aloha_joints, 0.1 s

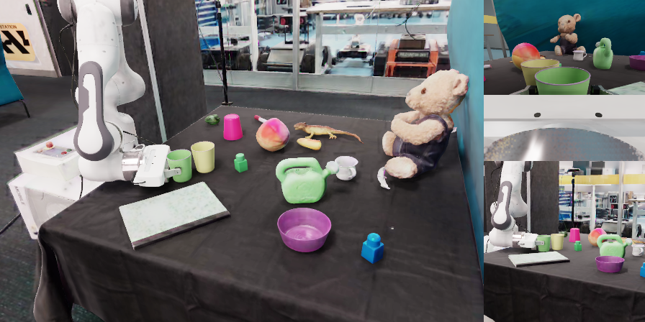R joints -18 12 -32 -153 102 88 63, 395 -174 55, 86 50 -3, 50 -86 -1, 79. Camera 1005 -912 538, -42 78 -46, 90 44 -7
[-0.317, 0.211, -0.559, -2.676, 1.783, 1.538, 1.094, 0.99]

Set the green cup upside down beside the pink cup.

[-0.320, 0.231, -0.552, -2.670, 1.789, 1.530, 1.070, 1.00]
